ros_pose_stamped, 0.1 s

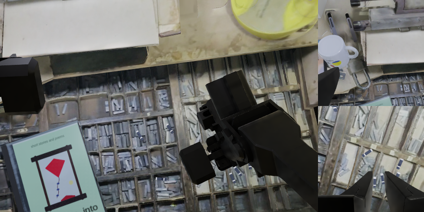R 297 -126 -4, 22 3 -97, 37 -93 5, 12. L 350 224 277, 76 -2 -65, -1 -100 2, 86. Camera 98 12 797, 33 -2 -94, -5 -100 0
right_pose: {position: {x: 0.2973, y: -0.1257, z: -0.0043}, orientation: {x: 0.975, y: 0.191, z: 0.113, w: 0.005}}
right_gripper: {position: 0.0119}
left_pose: {position: {x: 0.3496, y: 0.2242, z: 0.2768}, orientation: {x: 0.907, y: 0.000, z: 0.420, w: 0.011}}
left_gripper: {position: 0.0860}

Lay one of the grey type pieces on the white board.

right_pose: {position: {x: 0.2827, y: -0.1474, z: -0.0462}, orientation: {x: 0.964, y: 0.239, z: 0.118, w: 0.011}}
